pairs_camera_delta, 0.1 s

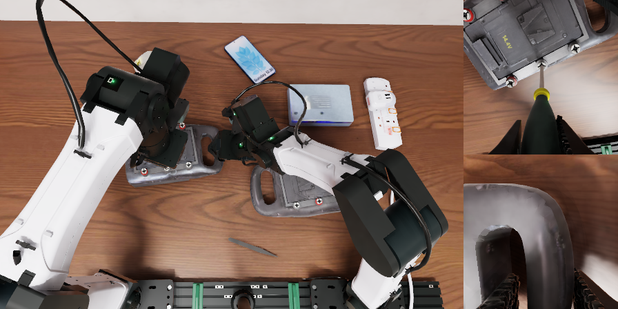R -33 -16 798, -60 5 80, 80 6 60, 33. L -140 0 615, -9 27 96, 94 34 -1, 20. Camera 792, 1 -33 -94

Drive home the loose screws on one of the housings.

R: position x=+0 y=+0 z=+0 grip=-33 | L: position x=-2 y=+8 z=+12 rotation rx=-4.7 ry=+9.3 rz=+33.8 grip=-20
